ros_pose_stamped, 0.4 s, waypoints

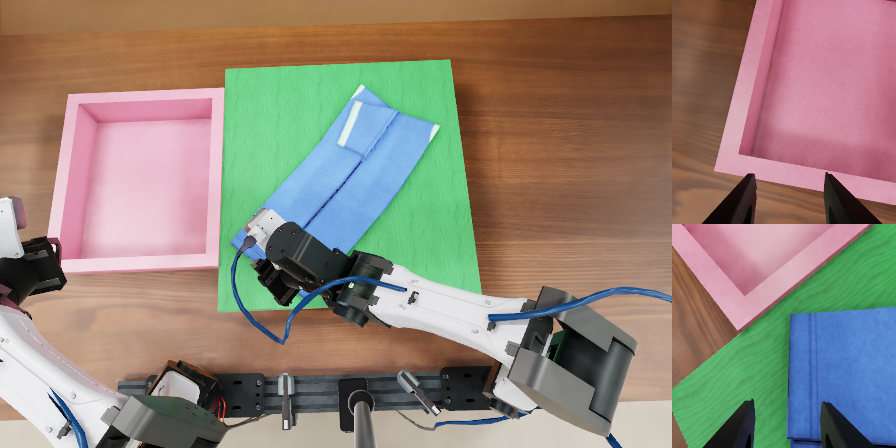R 206 140 121, 32 66 -68, 78 -59 -22, 33. L 213 443 212, 63 12 -77, 19 -98 1, 32. Camera 18 18 885, 31 0 -95, -3 -100 -1
right_pose: {position: {x: 0.2063, y: 0.1402, z: 0.1211}, orientation: {x: -0.839, y: -0.368, z: -0.303, w: 0.262}}
right_gripper: {position: 0.0329}
left_pose: {position: {x: 0.2127, y: 0.4427, z: 0.2115}, orientation: {x: -0.937, y: -0.091, z: -0.337, w: 0.029}}
left_gripper: {position: 0.0321}

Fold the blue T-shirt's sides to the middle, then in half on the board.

right_pose: {position: {x: 0.1965, y: 0.1273, z: 0.0883}, orientation: {x: -0.848, y: -0.370, z: -0.288, w: 0.248}}
right_gripper: {position: 0.0323}
left_gripper: {position: 0.0324}
